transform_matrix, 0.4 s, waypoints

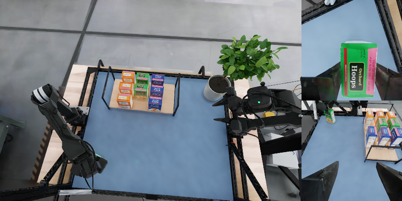R -2 -250 317, -1 78 -63, 100 1 -1, 60. L -232 318 101, -15 7 -99, 40 92 1, 41. Camera -269 26 1016, 39 2 -92, 7 -100 2
right matrix: 0.002 1.000 -0.014 -0.002 0.628 0.010 0.778 -0.250 0.778 -0.010 -0.628 0.317; gripper: 0.060
left matrix: -0.905 0.398 -0.152 -0.232 0.391 0.917 0.075 0.318 0.169 0.008 -0.986 0.101; gripper: 0.041

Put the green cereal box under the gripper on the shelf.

right matrix: 0.002 1.000 -0.014 -0.002 0.630 0.010 0.776 -0.250 0.777 -0.010 -0.630 0.317; gripper: 0.061
left matrix: -0.905 0.397 -0.152 -0.231 0.390 0.918 0.074 0.318 0.169 0.008 -0.986 0.120; gripper: 0.036
